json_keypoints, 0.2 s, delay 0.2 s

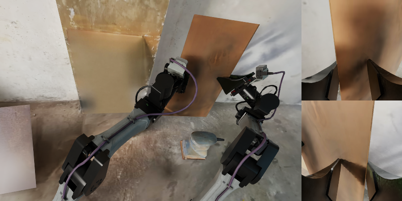R 480 -455 322, 84 50 21, 53 -84 -11, 43. L 494 -268 323, 76 -63 15, -65 -76 7, 46. Camera 3 0 784, 60 -20 -78, -13 -98 15
{"right": {"points": [379.2, -514.6, 297.1, 463.7, -428.3, 325.5, 496.7, -481.2, 318.8]}, "left": {"points": [403.0, -192.6, 304.6, 473.1, -293.2, 325.6, 515.4, -243.4, 320.8]}}

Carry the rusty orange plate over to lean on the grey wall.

{"right": {"points": [409.2, -506.5, 277.1, 504.9, -437.4, 300.8, 515.7, -453.6, 296.1]}, "left": {"points": [400.3, -216.6, 318.2, 484.2, -298.5, 345.6, 497.2, -283.4, 343.8]}}
